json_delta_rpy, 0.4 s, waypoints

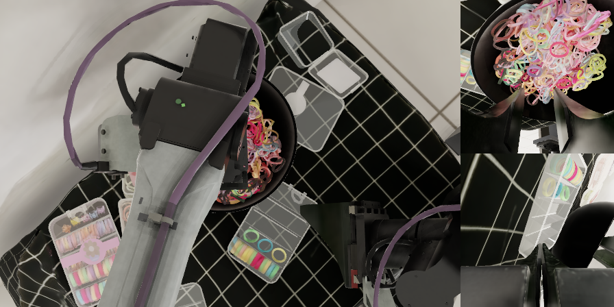R 109 -38 16, 57 58 -58, 38 45 81, 0. L 228 -8 77, 8 1 -100, 76 -65 5, 35. Camera 138 68 792, 13 -11 -99, -68 -73 -1

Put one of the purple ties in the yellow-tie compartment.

{"right": {"position": {"x": -2.8, "y": 0.0, "z": -4.8}, "rotation": {"roll": -0.6, "pitch": 0.8, "yaw": 0.8}}, "left": {"position": {"x": 5.1, "y": 6.3, "z": -11.5}, "rotation": {"roll": 1.8, "pitch": 0.9, "yaw": 0.5}}}
